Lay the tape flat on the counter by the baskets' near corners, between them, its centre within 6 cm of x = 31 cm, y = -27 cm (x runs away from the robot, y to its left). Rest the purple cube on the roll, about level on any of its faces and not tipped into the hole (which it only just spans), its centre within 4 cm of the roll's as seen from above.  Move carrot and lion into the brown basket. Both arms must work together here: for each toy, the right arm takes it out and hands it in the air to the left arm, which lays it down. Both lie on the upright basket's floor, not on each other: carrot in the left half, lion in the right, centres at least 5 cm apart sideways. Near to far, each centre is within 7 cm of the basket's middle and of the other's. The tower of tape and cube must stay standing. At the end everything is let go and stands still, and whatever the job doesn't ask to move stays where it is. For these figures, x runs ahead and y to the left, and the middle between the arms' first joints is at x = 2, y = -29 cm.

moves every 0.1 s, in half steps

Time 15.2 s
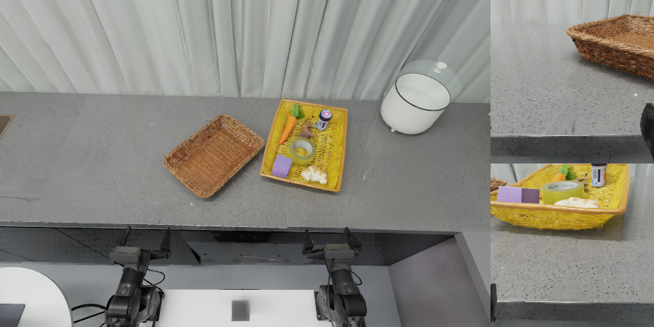C558 R566704319494520598600505505116 L428702318504517598600505495116

R499486501497500500500
R497470503
R492432512491498502492
R490400522487498501492
R487376543482498500487
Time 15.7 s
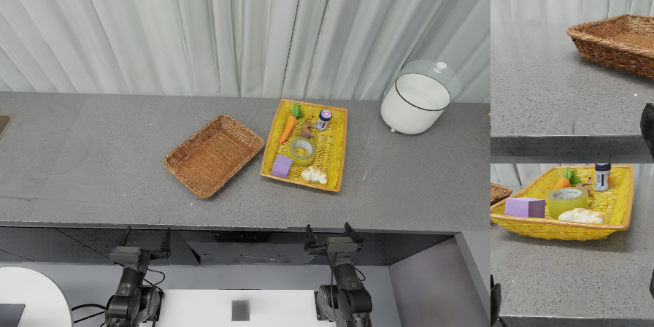C558 R565693320492525597600507506107 L428702318504517598600505495116

R487370557477498501491
R484378581472500501486
R484390597467502499490
R482416612465504499485
R484434621462508496489
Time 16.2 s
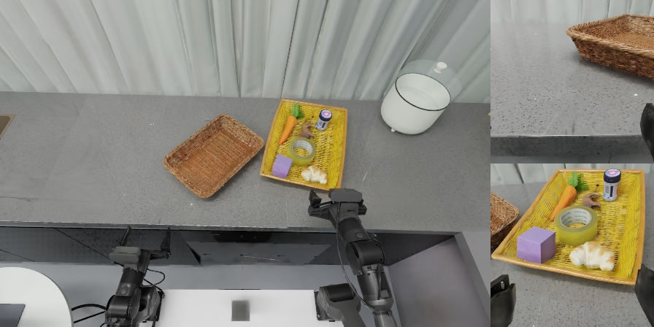C558 R561670338491545589599510505084 L428702318504517598600505495116

R484460627462508493485
R482476628462510493490
R481502629464512492487
R479516628465512491491
R478530623469514490487
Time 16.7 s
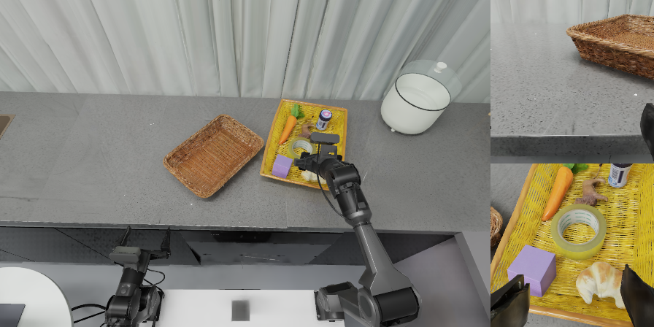C558 R555672367498569572600507496062 L428702318504517598600506495116

R478538618472514490491
R483540598478514490491
R487534579482512492494
R494516548491508492500
R500500527496506493500
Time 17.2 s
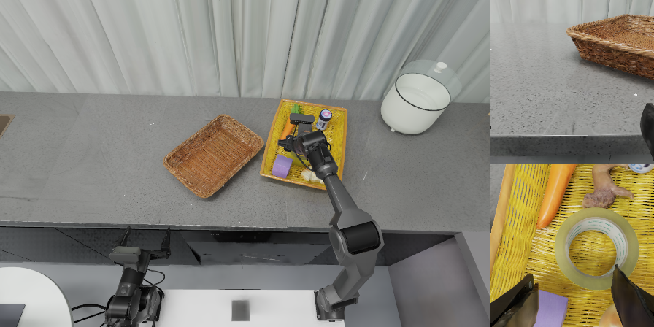C558 R548688387505581558599502489050 L428702318504517598600506495116

R508478506500504494500
R513464494503504495500
R516456488506504495500
R516452485507502496500
R516452485507502496500
R516454485506502495500
R516452485507502496500
R516454485507502496500
R516454485506502495500
R516454485506502495500
R515454484507502496500
R515454484507502496500
R517454483506502495500
R517454483506502495500
R515454484507502496500
R517454483507502496500
R518454484506502495500
R516454485506502495500
R515454484507502496500
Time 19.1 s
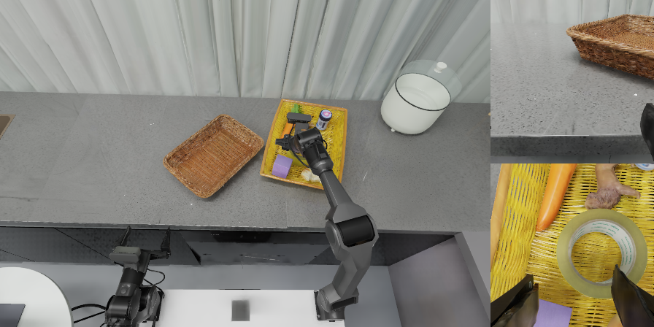C558 R548690389506582556599501488050 L428702318504517598600506495116

R517454483507502496500
R517454483506502495500
R515454484506502495500
R515454484507502496500
R517454483507502496500
R518454484506502495500
R514466495503502495500
R512478508502502496500
R510494520498502494500
R510504526495504494500
R513506521493502495500
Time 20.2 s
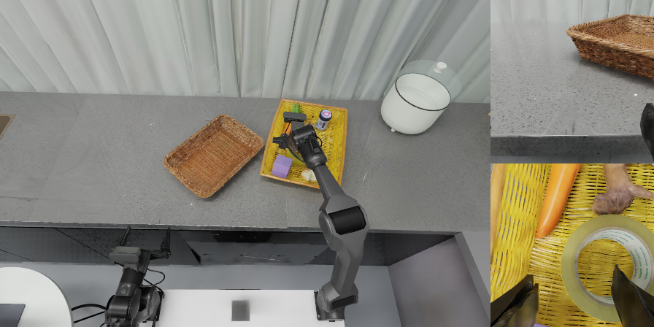C558 R546697395507585552599499488050 L428702318504517598600506495116

R515504514492502497500
R518496505493502498500
R518492500495502497500
R517486495496502498500
R519480494496502498500
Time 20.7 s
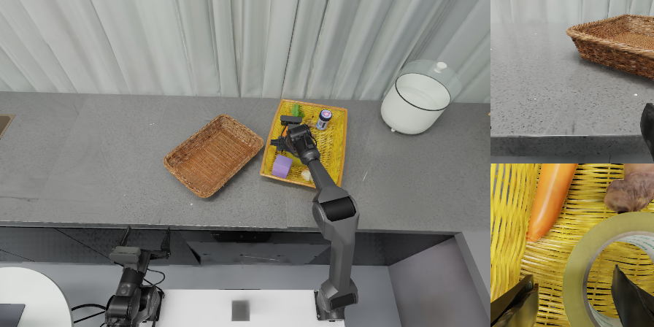C558 R546709399507589545599499487050 L428702318504517598600506495116

R519466491
R519452488
R519442486504500496460
R518438484507500496460
R518440484506500498465
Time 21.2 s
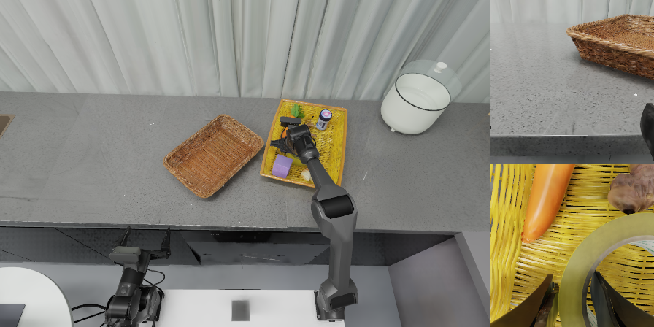C558 R546711399506590543599499487021 L428702318504517598600506495116

R518440484506502498481
R518440484506502498481
R518440484506502498481
R517418483512500495490
R517396480517498495490
R517342483533496495490
R515288487549494495490
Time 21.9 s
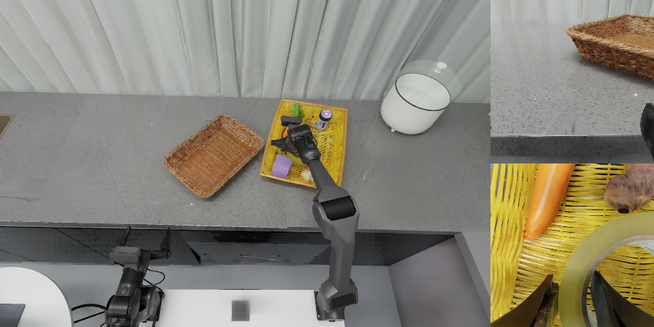C558 R546706398506589546599499488021 L428702318504517598600506495116

R504272475553488493490
R492278461553486493490
R464326435540478494490
R443374414529474496490
R428418401517470495490
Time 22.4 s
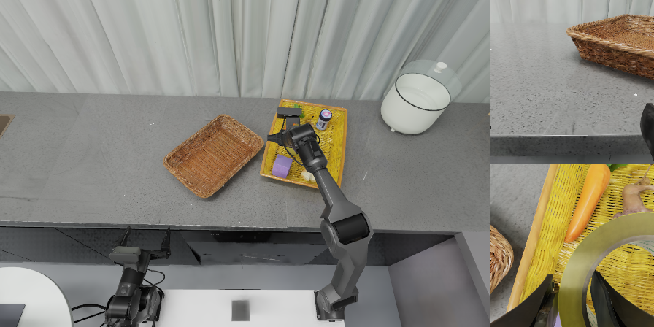C558 R537684390500579561600500500021 L428702318504517598600506495116

R423442397512470495490
R423450397510470496490
R424452399509472498490
R427450402510474499490
R428452403510474499490
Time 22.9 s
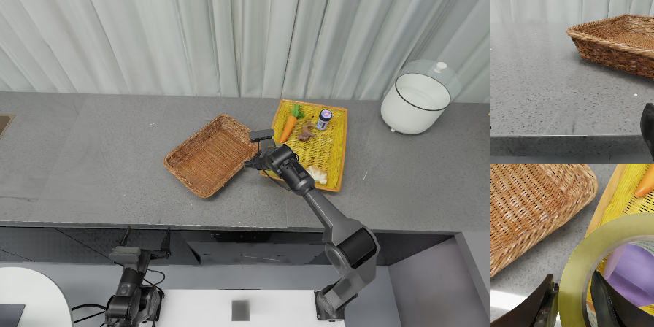C558 R516687369488583555598500522021 L428702318504517598600506495116

R428454403510474499490
R429456405509474498490
R431458406509474498490
R434458407507474499490
R447458419507478499490
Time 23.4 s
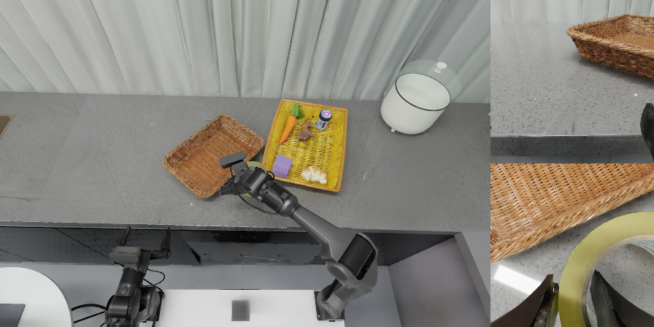C558 R496689349478584549591500542021 L428702318504517598600506495116

R460456431507482499490
R483454456510488499490
R499454477510494499490
R513452494511498501490
R520452501511500501490
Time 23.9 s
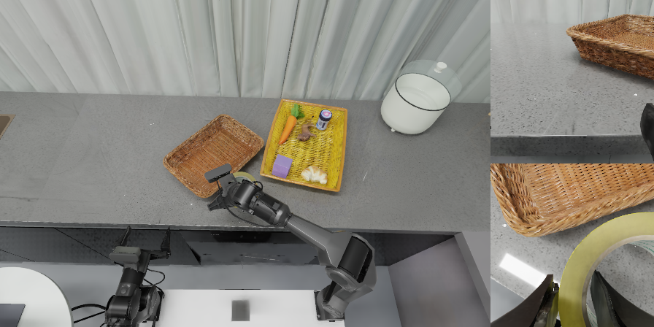C558 R489690341474585546587500549021 L428702318504517598600506495116

R521450506511502501490
R521450506511502501490
R522450504511502501490
R522450504511502501490
R521450506511502501490
R521448506513502499490
R521448506514502501490
R524448506513502502490
R524450506513502502490
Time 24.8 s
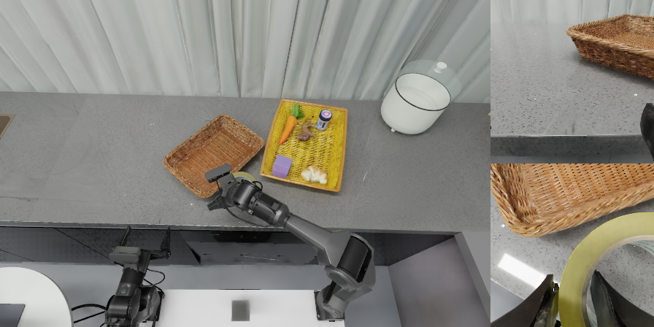C558 R489690341475585546587499549021 L428702318504517598600506495116

R522450504513500502490
R521450503513500502490
R521450506513500502490
R521448506513500502490
R521448506513500502490
R520448504513500502490
R520448504513500502490
R520448504513500502490
R521448506513500502490
R521448506513500502490
R520454504510500502490
R517458504508500501490
R515460502508500501490
